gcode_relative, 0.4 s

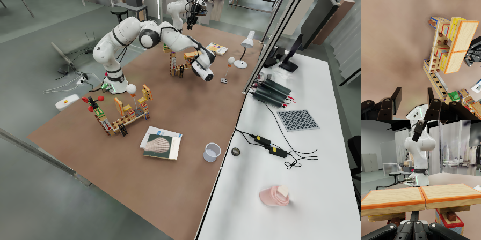R 456 -11 160, -65 75 -13, 76 65 0, 0. L 306 158 322, -2 -56 -83, 77 -53 34, 45. Camera 865 -1173 860, -23 55 -80, 89 46 6

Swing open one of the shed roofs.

T1 G91 G1 X-7.2 Y-5.4 Z22.4 A0.0 B0.0 C0.0 S0.0
T2 G91 G1 X0.0 Y0.0 Z0.0 A0.0 B0.0 C0.0 S44.6
